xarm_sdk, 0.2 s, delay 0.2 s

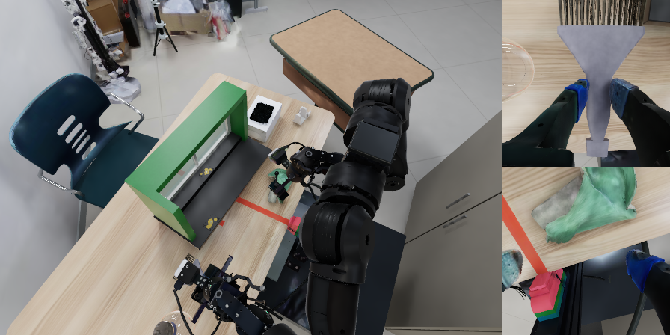R 138 -88 89, 17 -7 -98, -34 -94 1, 90. L 225 291 119, 50 -8 -86, -6 -100 6, 20. Camera 66 328 902, 22 -45 -87, -90 -44 0
right.set_servo_cartesian([138.1, -88.0, 89.1, 179.5, -10.7, -19.9])
right.set_gripper_position(839)
left.set_servo_cartesian([224.8, 290.7, 119.2, 175.9, -30.1, -1.4])
left.set_gripper_position(183)

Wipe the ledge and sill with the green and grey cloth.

right.set_servo_cartesian([135.3, -86.2, 87.1, 180.0, -8.9, -22.6])
right.set_gripper_position(844)
left.set_servo_cartesian([225.8, 292.6, 120.2, 176.5, -30.2, -1.9])
left.set_gripper_position(45)
